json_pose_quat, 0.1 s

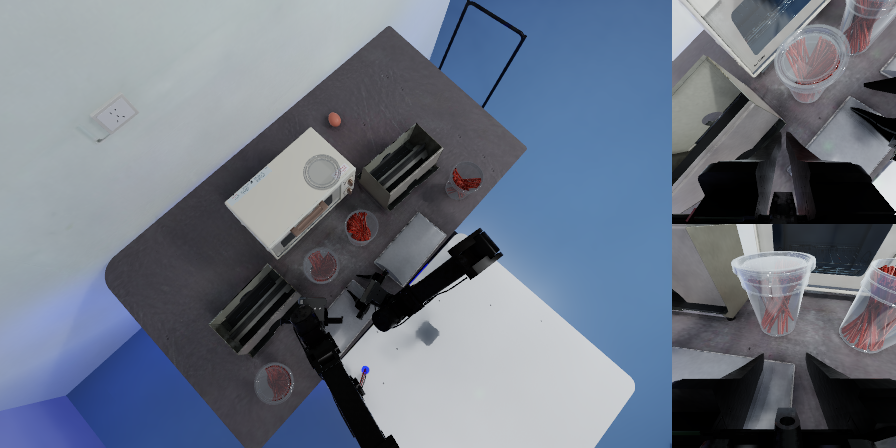R 213 56 47, 85 17 -50, 20 -98 1, 55. L 260 209 135, 50 -25 -83, -70 -68 -21, 9. Camera 154 203 1314, 18 -19 -96, -72 -69 0
{"right": {"position": [0.213, 0.056, 0.047], "rotation": [0.046, -0.862, -0.087, -0.497], "gripper": 0.055}, "left": {"position": [0.260, 0.209, 0.135], "rotation": [0.012, 0.869, -0.399, 0.293], "gripper": 0.009}}

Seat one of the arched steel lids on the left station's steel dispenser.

{"right": {"position": [0.214, 0.043, 0.057], "rotation": [0.076, -0.858, -0.134, -0.490], "gripper": 0.034}, "left": {"position": [0.241, 0.229, 0.118], "rotation": [0.005, 0.819, -0.498, 0.285], "gripper": 0.000}}
